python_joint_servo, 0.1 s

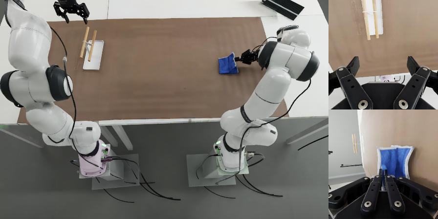R joints -25 27 -11 -113 58 85 -58, 503 -489 72, 8 93 -36, -3 -36 -93, 7. L joints -2 -3 -3 -89 -1 83 5, 521 395 377, -5 -1 -100, -11 -99 2, 89. Camera -309 -11 1167, 40 -1 -91, -3 -100 0
right.servo_j([-0.443, 0.465, -0.200, -1.966, 1.010, 1.486, -1.006])
right.gripper.move(0.007)
left.servo_j([-0.042, -0.058, -0.046, -1.551, -0.019, 1.456, 0.087])
left.gripper.move(0.089)

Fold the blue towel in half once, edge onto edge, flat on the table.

right.servo_j([-0.473, 0.532, -0.197, -1.930, 1.033, 1.428, -1.037])
right.gripper.move(0.000)
